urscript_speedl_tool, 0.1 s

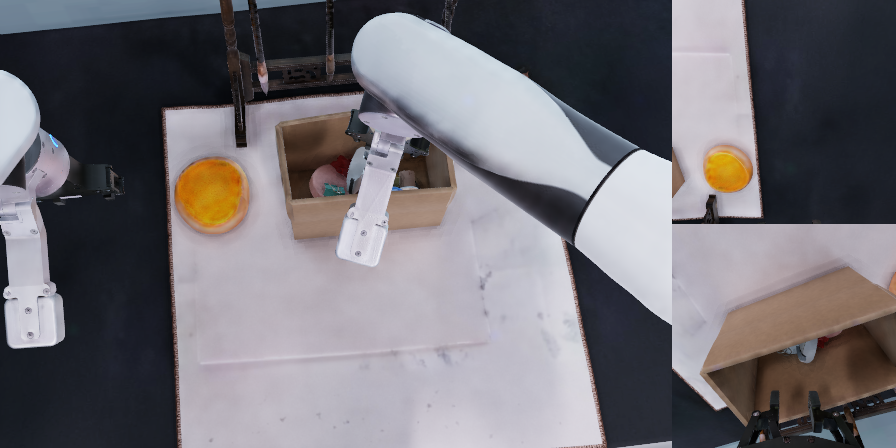R 56 834 403, -1 97 23, -96 -7 25, 28. L -263 801 332, -1 97 22, -100 1 -10, 44. Camera 999, 0 94 35, 100 0 0

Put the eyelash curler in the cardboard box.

speedl(in_tool([0.001, -0.105, -0.011, -0.06, 0.03, -0.10]), a=5) # right
rq_move(152) # right
speedl(in_tool([0.000, 0.000, 0.000, 0.00, 0.00, 0.00]), a=5) # left
rq_move(95) # left
